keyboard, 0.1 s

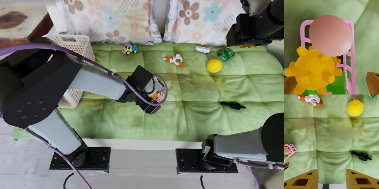R 283 260 356, 1 89 45, 100 1 -2, 28. L 38 553 335, 47 83 31, 57 -2 -82, 78. Camera 570, 0 83 55, 100 0 0

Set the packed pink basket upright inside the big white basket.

L> x1
